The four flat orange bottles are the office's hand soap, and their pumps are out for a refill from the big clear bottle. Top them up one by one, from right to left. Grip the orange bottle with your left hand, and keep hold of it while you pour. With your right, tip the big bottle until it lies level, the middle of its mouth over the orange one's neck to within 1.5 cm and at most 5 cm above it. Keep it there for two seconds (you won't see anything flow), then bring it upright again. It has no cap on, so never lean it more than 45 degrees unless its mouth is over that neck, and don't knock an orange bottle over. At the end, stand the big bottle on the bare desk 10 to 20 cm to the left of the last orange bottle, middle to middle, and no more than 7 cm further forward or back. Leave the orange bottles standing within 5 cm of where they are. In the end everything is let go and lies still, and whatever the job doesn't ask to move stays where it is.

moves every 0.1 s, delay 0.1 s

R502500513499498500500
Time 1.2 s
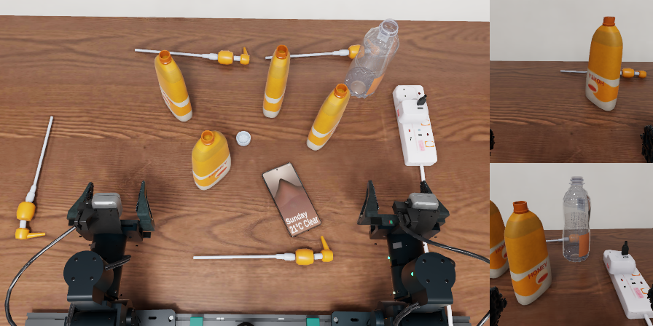C569 R575677309505508600600496496094 L447683311501511599600500499093

R504500526498497500500
R505510544493494501500
R504513554491491501500
R503509560491489501500
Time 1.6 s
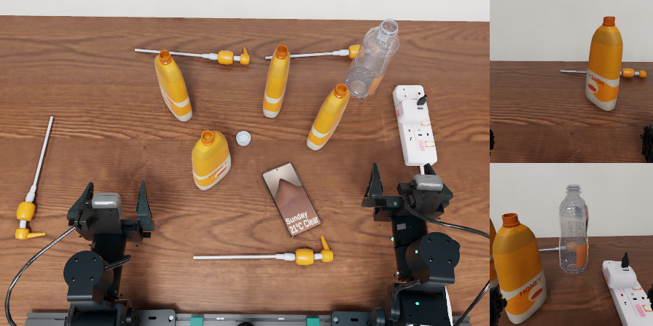C569 R578677319504508600600496496094 L447683311501511599600500499093

R502501562495488501500
R502495563498488501500
R503495563499489500500
R503495564500489500500
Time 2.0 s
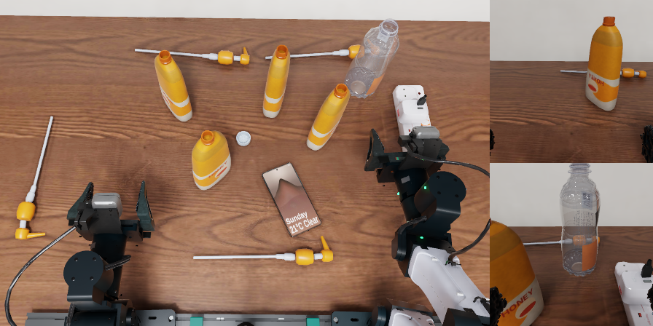C569 R580681340495518598600499505094 L447683311501511599600500499093

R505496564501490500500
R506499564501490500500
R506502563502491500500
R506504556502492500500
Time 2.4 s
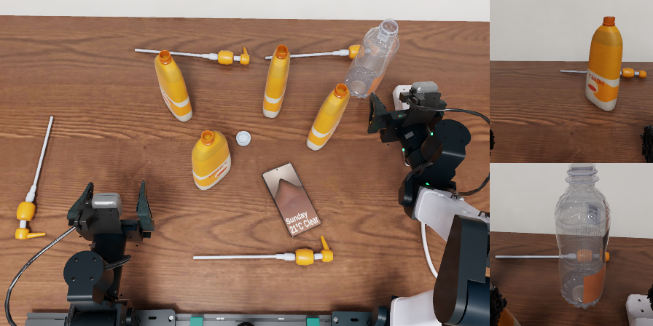C569 R583682362486520597599500514094 L447683311501511599600500499093

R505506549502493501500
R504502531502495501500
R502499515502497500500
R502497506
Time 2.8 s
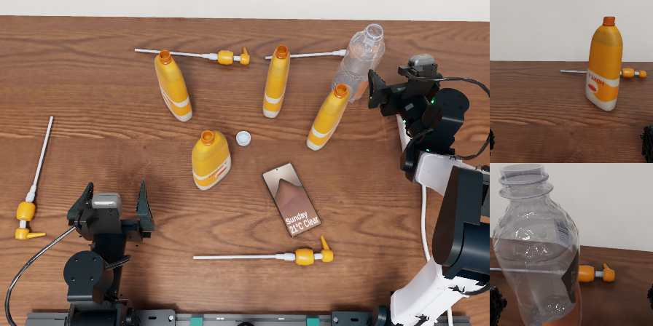C569 R584685376480519596598500520094 L447683311501511599600500499093

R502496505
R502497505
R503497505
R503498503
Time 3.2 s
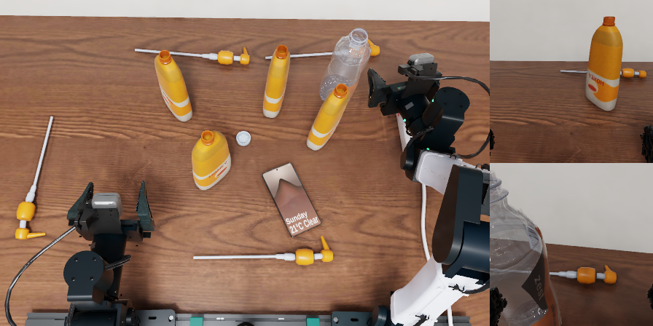C569 R584685376479518596598500521094 L447683311501511599600500499093

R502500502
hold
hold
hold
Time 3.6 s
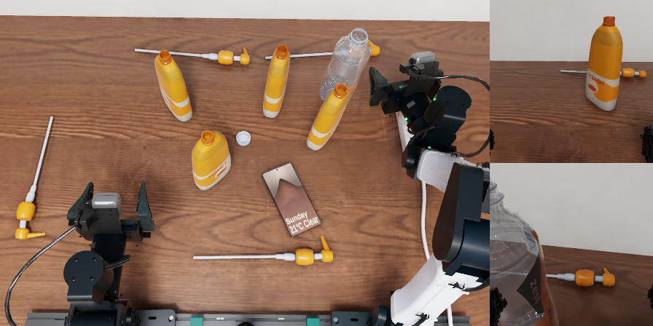C569 R584684377479518596598500521094 L447683311501511599600500499093

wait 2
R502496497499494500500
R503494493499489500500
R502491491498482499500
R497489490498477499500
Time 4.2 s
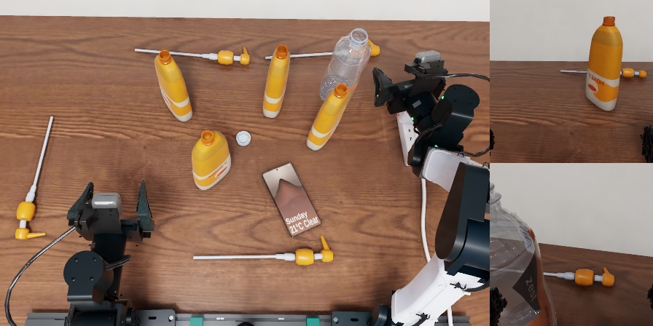C569 R587684376474519595597500526094 L447683311501511599600500499093

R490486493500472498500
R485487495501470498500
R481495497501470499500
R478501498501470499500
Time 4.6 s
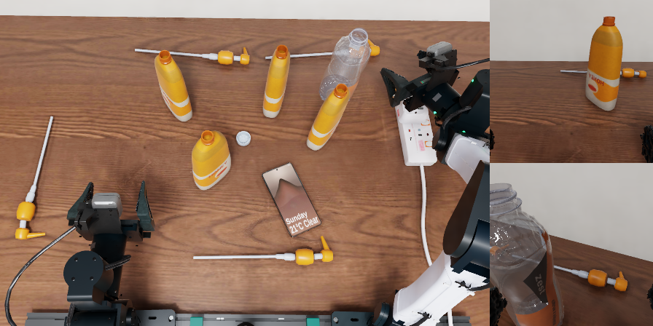C569 R587680376453522586588501548094 L447683311501511599600500499093

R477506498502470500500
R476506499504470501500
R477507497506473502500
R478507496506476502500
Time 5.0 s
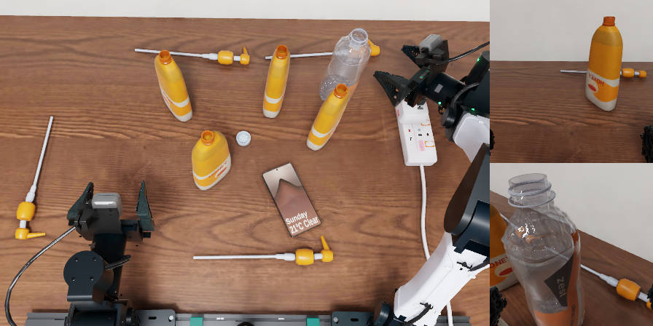C569 R582683379431522569571502570094 L447683311501511599600500499093

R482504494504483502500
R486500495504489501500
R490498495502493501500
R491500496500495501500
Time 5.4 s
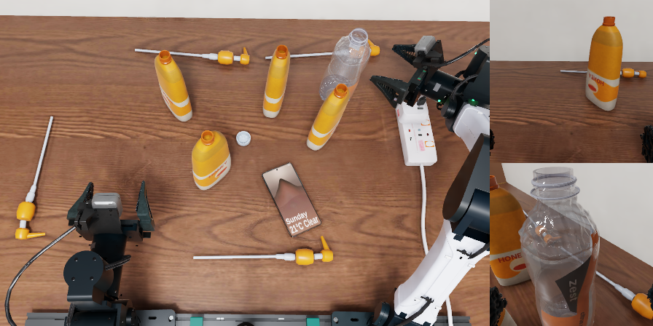C569 R580684379422518560560499580094 L447683311501511599600500499093

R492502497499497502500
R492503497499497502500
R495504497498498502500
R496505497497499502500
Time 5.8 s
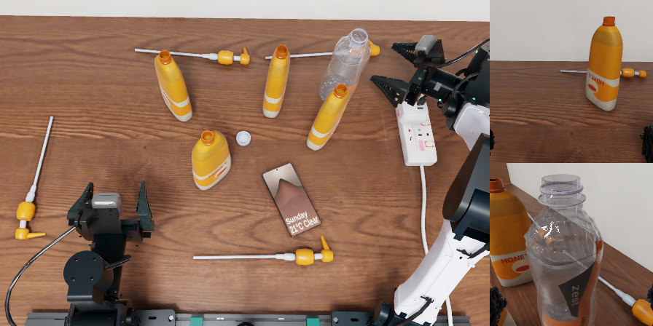C569 R579683378420517558558497581094 L447683311501511599600500499093

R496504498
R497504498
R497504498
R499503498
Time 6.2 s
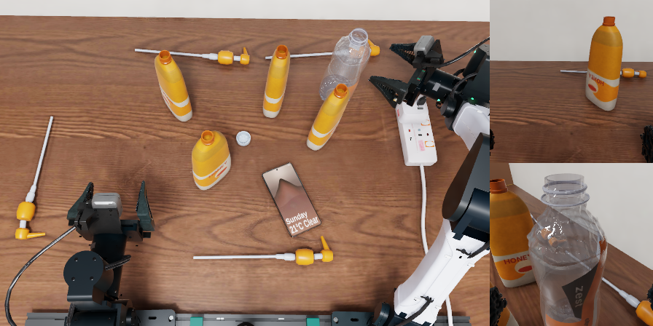C569 R579683378420517557558498582094 L447683311501511599600500499093

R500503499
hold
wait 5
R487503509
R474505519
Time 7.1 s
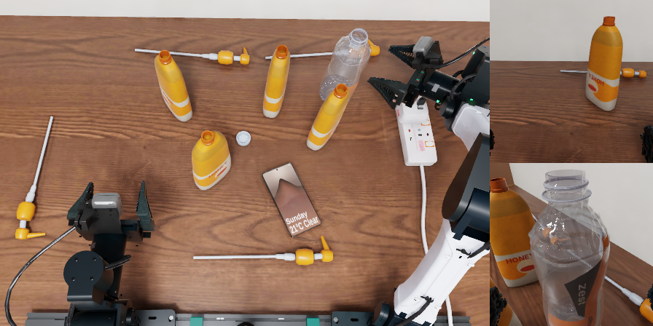C569 R578684378420517557558499582094 L447683311501511599600500499093

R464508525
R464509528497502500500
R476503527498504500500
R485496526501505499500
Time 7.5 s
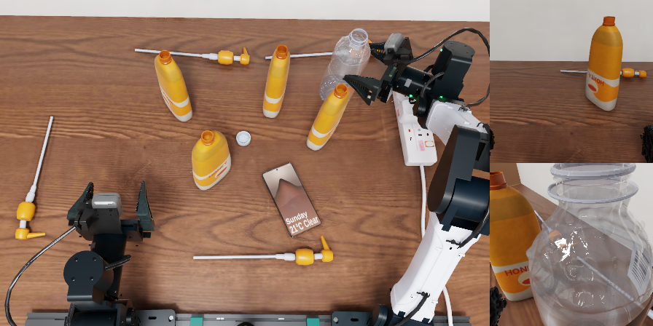C569 R565689383417517553554502584094 L447683311501511599600500499093

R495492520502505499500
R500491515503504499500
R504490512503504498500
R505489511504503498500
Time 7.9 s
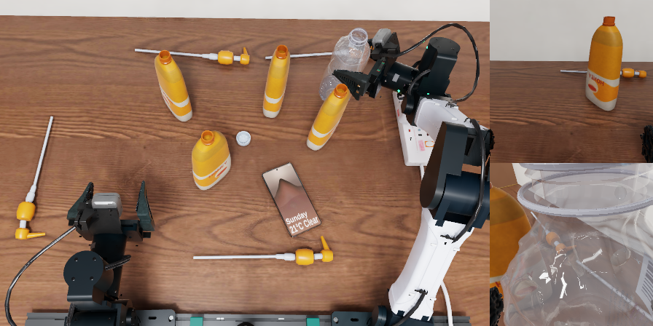C569 R562690386418518554556504583094 L447683311501511599600500499093

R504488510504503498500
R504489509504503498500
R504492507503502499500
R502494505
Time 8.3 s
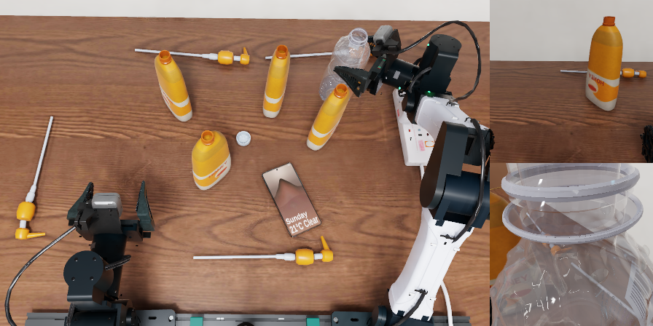C569 R562689388419518556557502582094 L447683311501511599600500499093

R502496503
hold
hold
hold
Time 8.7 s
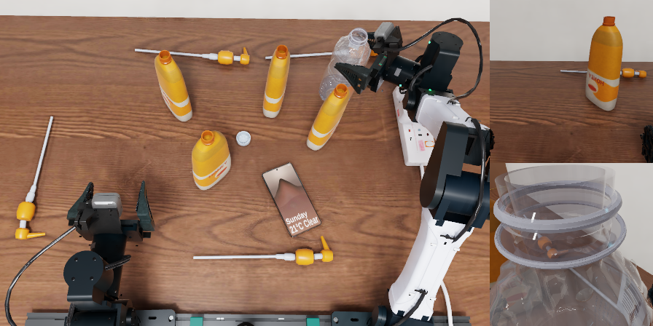C569 R562687389419517557558500582094 L447683311501511599600500499093

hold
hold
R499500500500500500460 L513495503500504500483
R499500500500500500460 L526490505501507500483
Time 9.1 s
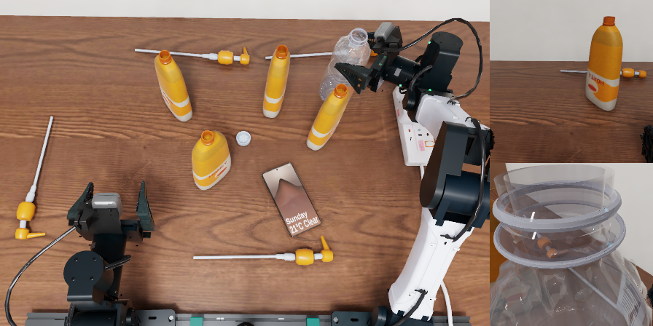C569 R562687389419517557558500582084 L448683311502511599600500498089

R500500499500500500460 L545484508501511500492
R500500500500500499460 L552476508503511499500
R500500500500500499460 L555474508503509498500
R500500500500500499460 L553474508503507497500
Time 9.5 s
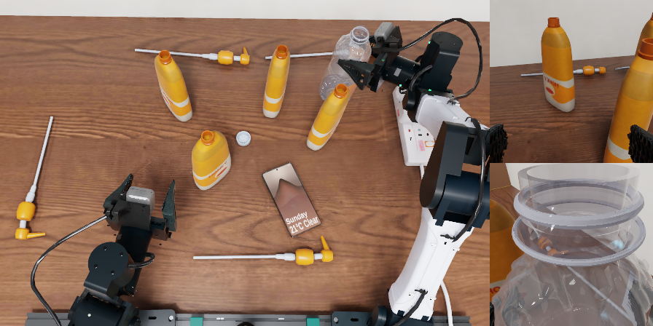C569 R562687389419517557558500582070 L466682313522512597597502478077

R501482499500501500490 L554480509503506497500
R502464498 L556483510503506497500
R513443490501507500490 L559490512502506497500
R522423481504511499490 L561494513502507497500
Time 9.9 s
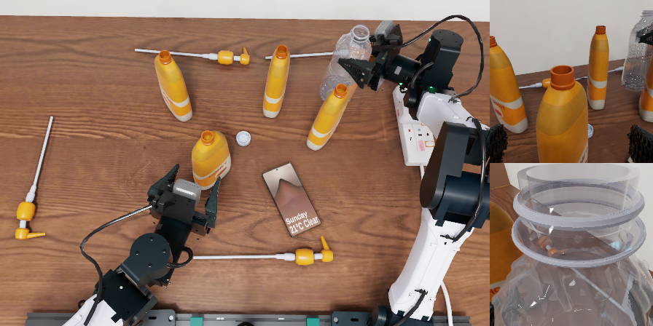C569 R563687389420519557559504581070 L488678315535510593593502464077

R533428468506517499490 L561501516502508497500
R541443459507520499490 L562505518502509497500
R539472451504522500490 L561511522502510497500
R533492447500523501490 L562516523502511498500
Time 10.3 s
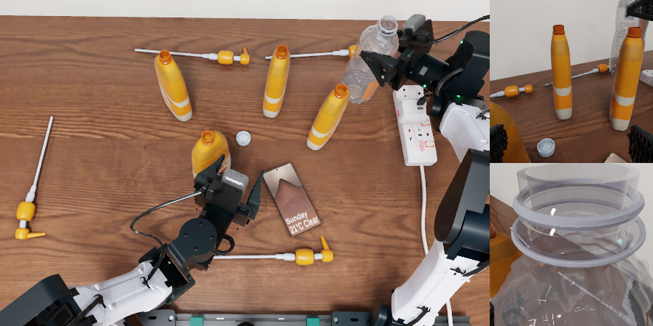C569 R572671379431518571572499570070 L508682321544509590590502456077

R524499442499524502490 L560522526502512498500
R518495440501524501490 L559525527502513498500
R511488445503522500490 L555528530502513498500
R508486451503520500490 L552529533502512498500
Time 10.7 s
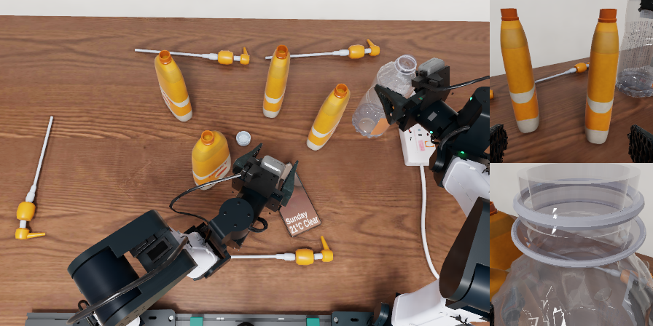C569 R578675360450520584586502551070 L526692330552508585585500448077

R507487470503514500490 L543526533502510498500
R507488485504509500490 L537523531503509498500
R507490494503505500490 L524510519503507498500
R504491495503504500490 L514501509503505499500
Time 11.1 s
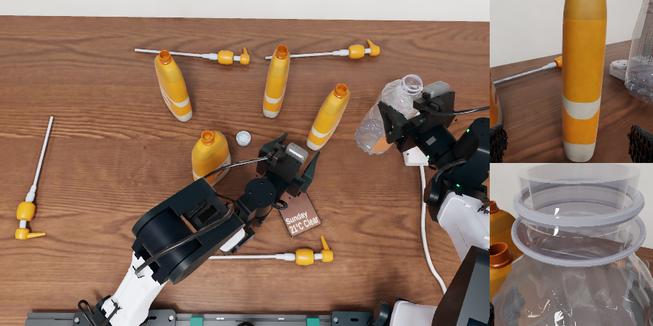C569 R579673351461520590592501540070 L539704340559507580581500441077

R503490494503502500490 L508494503503504499500
R502490494503502500490 L506493503503503498500
R501490495503501500490 L505494503502502498500
R500493497 L504495503
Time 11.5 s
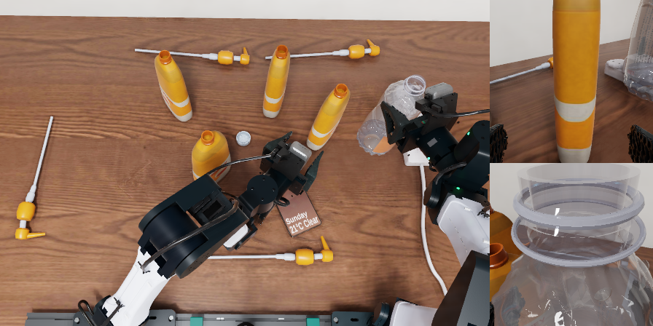C569 R580672350463519591593501537070 L540704341561506579579500439077

R500497499 L503497503
R501500499 L501499501
R501500500
hold
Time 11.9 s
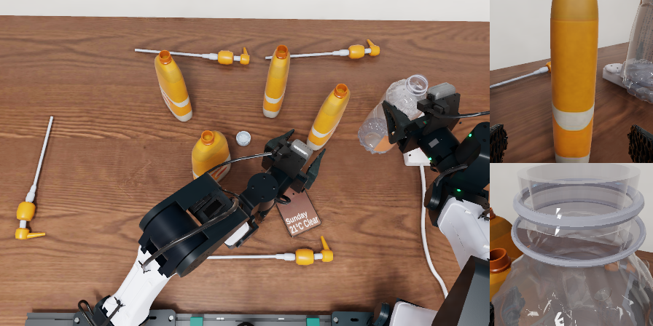C569 R580671350464518591593500537070 L541703342562505578578499438077

hold
hold
L511500514500498500500
L523501527500497500500
L528500536500497500500
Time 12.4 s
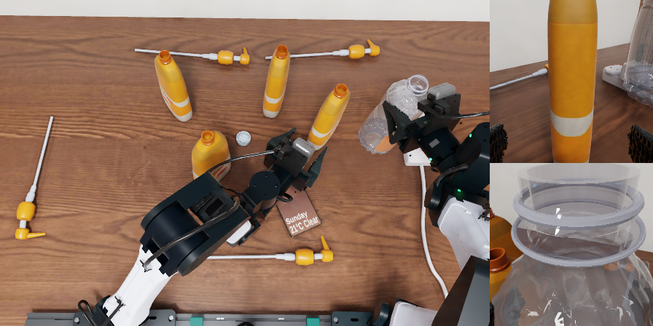C569 R580671350464518591593500537070 L544703344562504578578499438077

L526500537
L519500531
L514500525
L507502514
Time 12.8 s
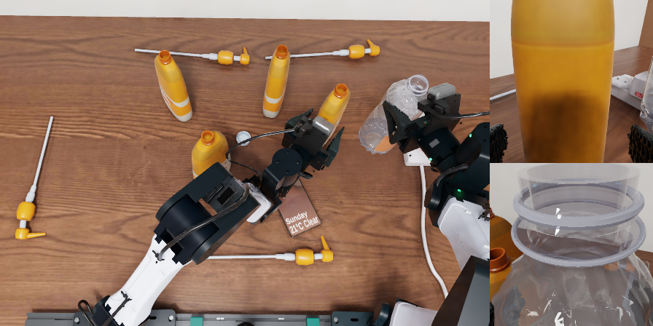C569 R580671350464518591593500537070 L553703355561504579579499439077

L503502507
L501503502
L500503501
L500503501
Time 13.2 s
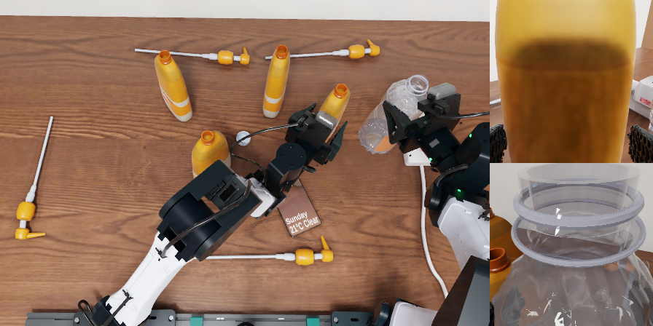C569 R580671350464518591593500537070 L554703358561503579580499439077

L500503501
L500502501
hold
hold
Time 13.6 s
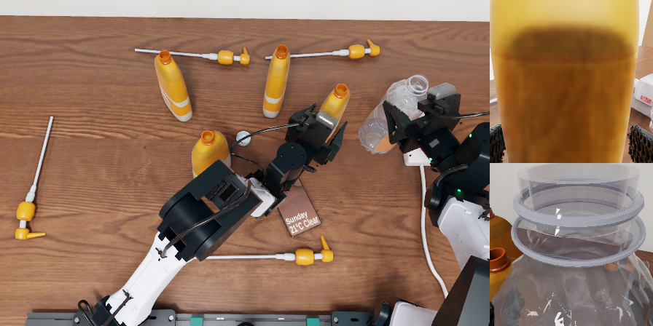C569 R580671350464518591593500537070 L554703358561504579580499439077

R495501501497500493490 L500501500500499500460
R491502502495501486490 L500500500500499500460
R488498506495502478490 L500500500500499500460
R485487512500501473490 L500500500500500500460
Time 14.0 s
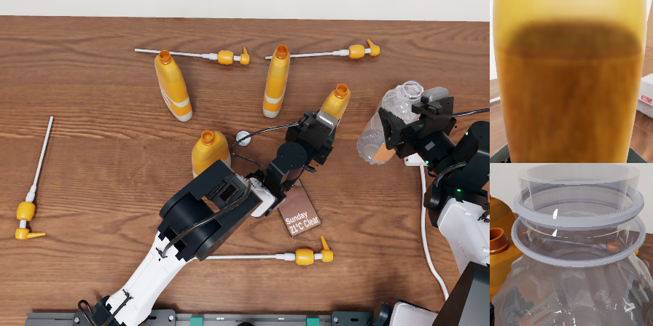C569 R579676348465529589593501536070 L554703358560504580580499440039

R486483515501501470490 L500500500500500500463
R488486515500502470490 L500500500500500500463
R489487514499503470490 L500500500500500500463
R491486514499503470490
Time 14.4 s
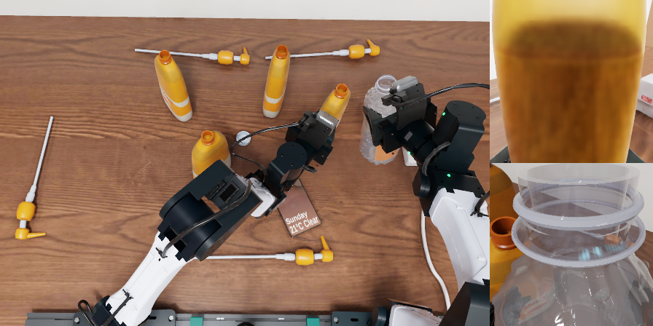C569 R572676351471543586590481539070 L554703358560504580580499440038

R493485513499502472490
R495485513499502473490
R499489512498501474490
R502495510497501475490
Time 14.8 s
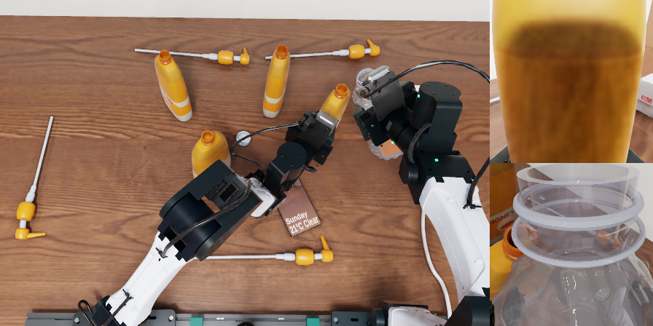C569 R567673353482553583582462542070 L554703358560504580580499440038

R506500508496501476490
R508502506496501477490
R509502506496500477490
R509502505496499477490
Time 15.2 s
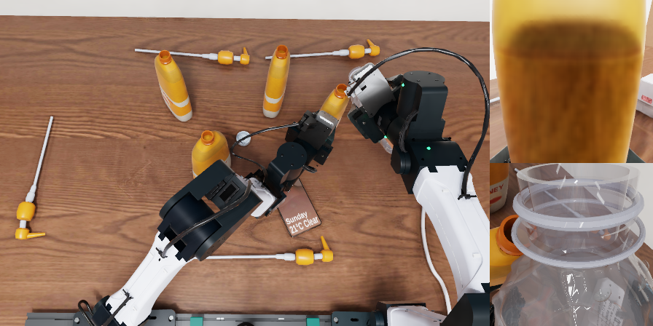C569 R567674353493560580573449545070 L554703358560504580580499440038

R509500505495498476490
R509499504494498475490
R510495505494498473490
R510492505494497472490
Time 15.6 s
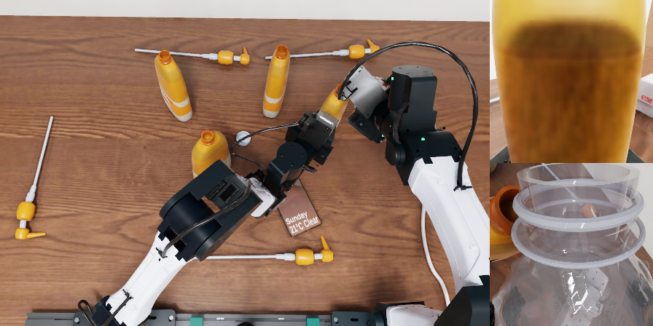C569 R569675353503566575560439551070 L554703358560504580580499440038

R510489505493497471490
R511488505492497471490
R510487505493497472490
R510486505494498473490
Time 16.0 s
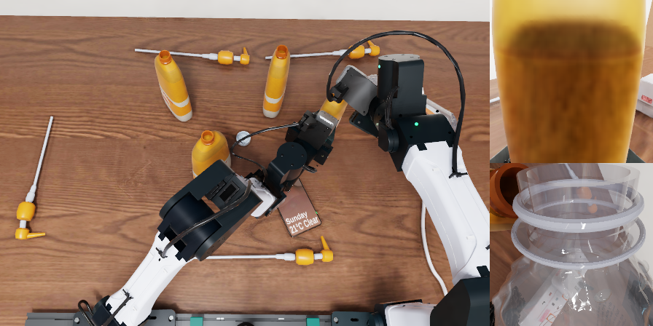C569 R570673353516570569543432559070 L554703358560504580580499440038

R509488504495498476490
R509488504494498477490
R508488503493498476490
R507489504494499479490
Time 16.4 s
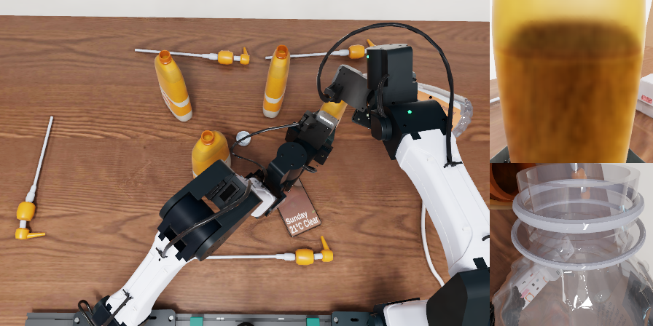C569 R571670354527570566527429565070 L554703358560504580580499440038

R506491504497500484490
R507494502498501488490
R506496501498501491490
R504497501498501492490
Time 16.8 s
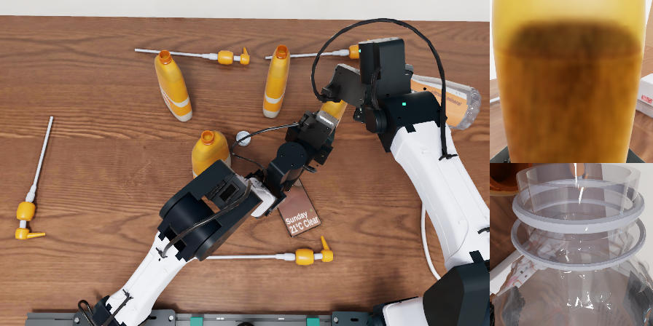C569 R572669355533569564519428567070 L554703358560504580580499440038

R503497502499501493490
R503497501499501494490
R503498500500500496490
R502498500
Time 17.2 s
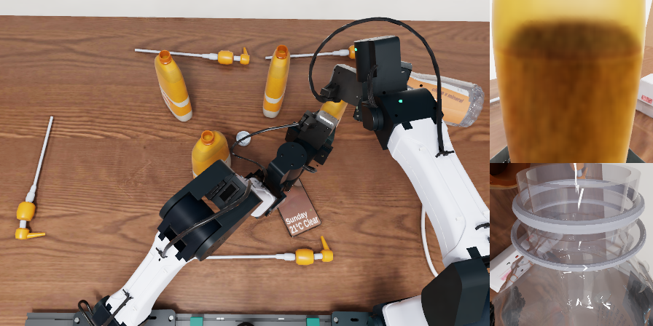C569 R572668355536568563516428568070 L554703358560504580580499440038

hold
hold
hold
hold
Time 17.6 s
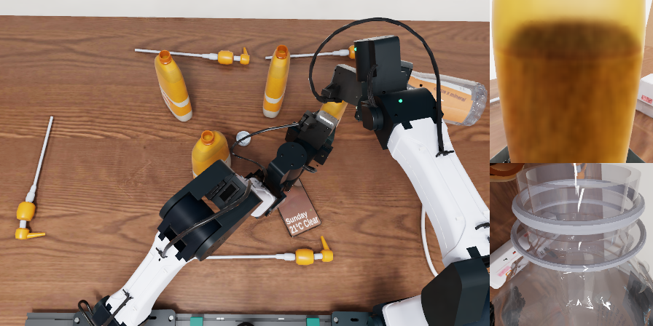C569 R573668355538568563514428568070 L554703358560504580580499440038

hold
hold
hold
hold
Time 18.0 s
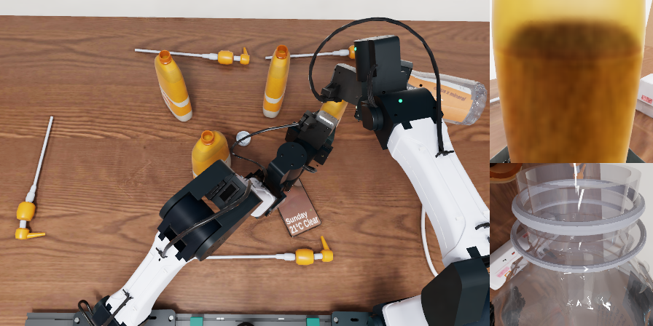C569 R573667355538567564514428568070 L554703358560504580580499440038

hold
hold
hold
hold
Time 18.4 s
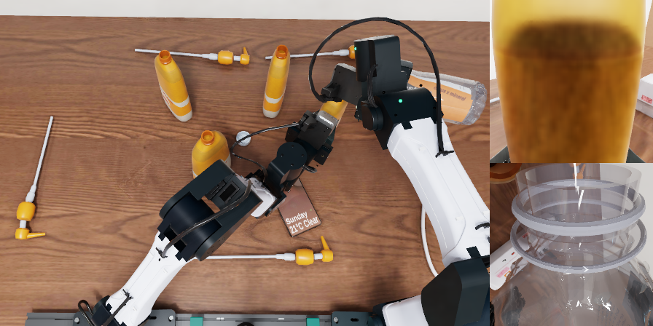C569 R573667355538567564514428568070 L554703358560504580580499440038

hold
hold
hold
hold
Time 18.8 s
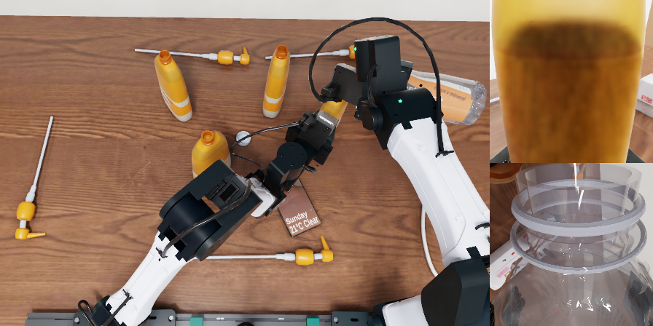C569 R573668355538567564514428568070 L554703358560504580580499440038

hold
hold
hold
hold
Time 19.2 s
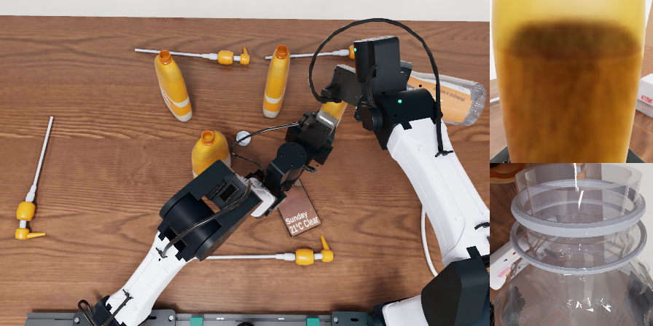C569 R573668355538568563514428568070 L554703358560504580580499440038

hold
hold
R497504499502502505490
R494509499504504511490
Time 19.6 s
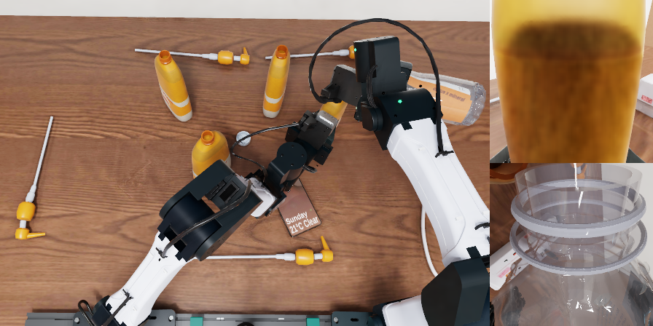C569 R573668355537568564515428568070 L554703358560504580580499440038

R492512499506505517490
R492513500508505522490
R493511500508505525490
R494511499508504526490
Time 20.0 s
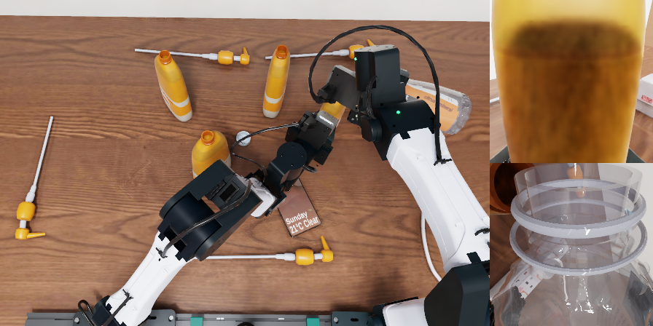C569 R569671355528568568527426562070 L554703358560504580580499440038

R496509500508505526490
R495508499507504526490
R494505500506504526490
R494503500506503526490
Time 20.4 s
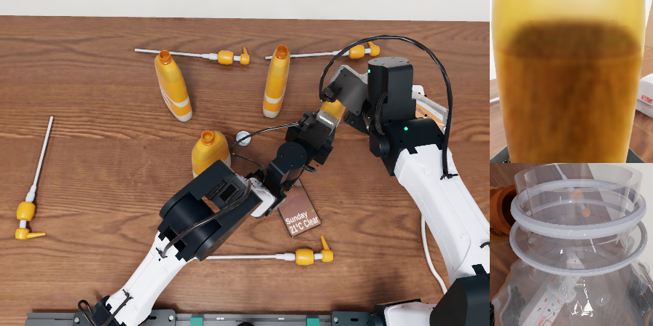C569 R568674355515566574546429553070 L554703358560504580580499440038

R494499501506503525490
R493497501505502524490
R493494502505502523490
R493493502505502523490
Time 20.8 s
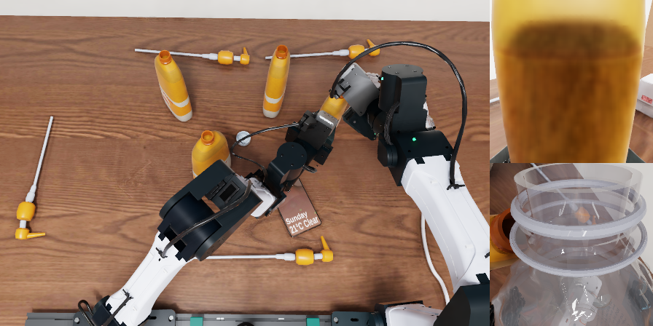C569 R566674355503562578562437547070 L554703358560504580580500440038

R496495500505501523490
R499497499505501523490
R504500497505500523490 L500500499500500500540
R508501495505500524490 L500500500500500500540
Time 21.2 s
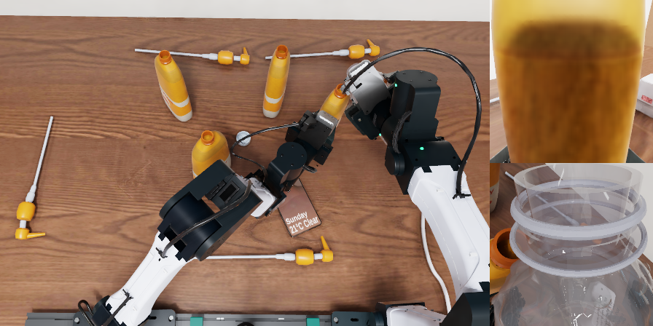C569 R567672355494555583574447540070 L554703358560504580580500440042

R512501493505499526490 L500500500500500500531
R513501492505498527490
R512499492505496528490 L493500490500499500500
R510498491505494529490 L485500480
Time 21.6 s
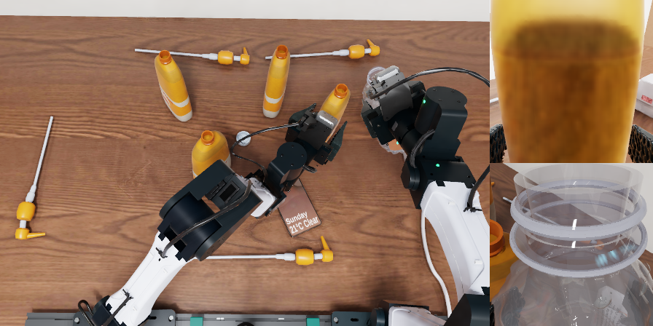C569 R573673354486545588586460534070 L554703358560504580580499440076

R509496490506493530490 L470502470500492501500
R508495490506492530490 L460495467500486500500
R507495489505492530490 L456481479503481498500
R506496490504491529490 L453476495504477496500
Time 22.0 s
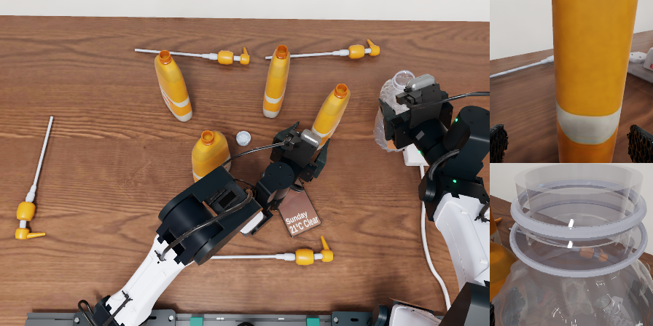C569 R580670352476529593593478531070 L544710350554509584584501446076

R501503493499491523490 L448479516503475497500
R497510495495492517490 L445483527502474498500
R495511497494494511490 L448482535503476497500
R497508498496496507490 L453481536503478497500
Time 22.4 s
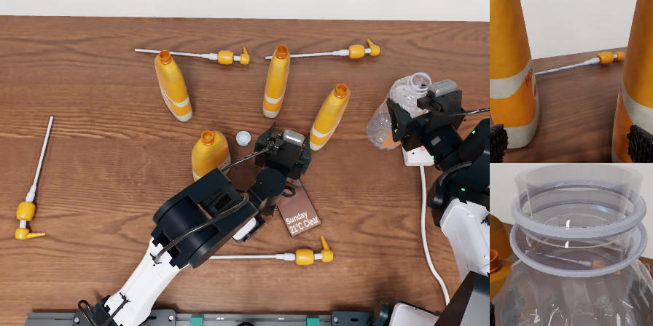C569 R581668350468520593594492534070 L531709353534507594594502466076

R499507500497497506490 L472481524503485497500
R500508500497497505490 L487482512503492497500
R500507500497498504490 L495486503502496498500
R500504500498499502490 L498487502502498498500
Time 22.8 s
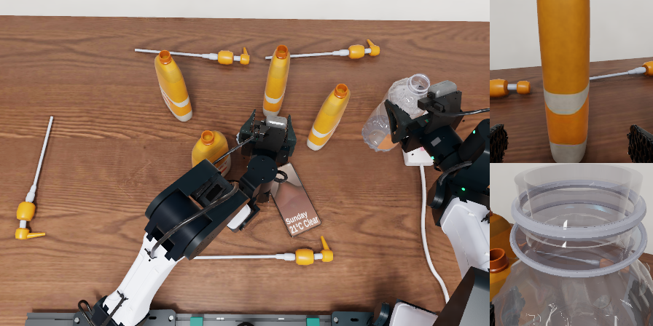C569 R581670350465520591593497537070 L522708360520506598598502480076

L498487502502499498500
L499486501502499497500
L499486501502499497500
L500487501502499498500
